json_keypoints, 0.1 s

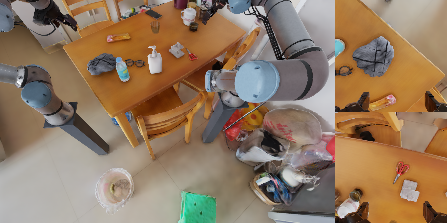R 322 -375 326, 40 12 -91, -66 73 -19, 88. L 308 368 334, 39 -6 -92, 33 94 8, 88. Camera -532 -44 855, 49 -6 -87, -12 -99 0
{"right": {"points": [274.4, -389.4, 435.0, 357.8, -413.8, 336.2, 286.7, -335.7, 315.5]}, "left": {"points": [260.8, 374.2, 444.6, 325.4, 418.2, 338.8, 289.8, 317.0, 329.7]}}

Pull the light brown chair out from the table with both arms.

{"right": {"points": [216.8, -330.2, 396.3, 302.7, -332.6, 296.7, 206.9, -290.8, 271.2]}, "left": {"points": [191.8, 297.3, 414.9, 260.6, 334.0, 309.0, 201.1, 245.5, 294.4]}}
